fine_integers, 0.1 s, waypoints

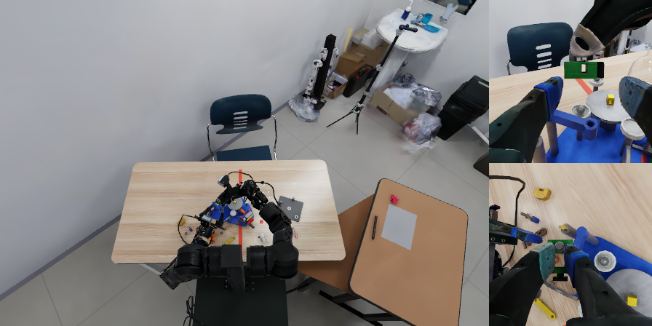R 351 102 183, 4 75 -66, 84 -39 -39, 7. L 312 108 164, 90 -41 11, -42 -91 0, 50. Camera -172 -30 1359, 53 0 -85, -1 -100 -1
35111,10181,18310,-20799,-11015,-5518,725,31167,10753,16403,18639,-4003,20788,4978

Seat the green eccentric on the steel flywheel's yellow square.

34970,10216,18339,-20748,-10918,-5586,0,30117,11504,16177,18570,-3870,20915,5105
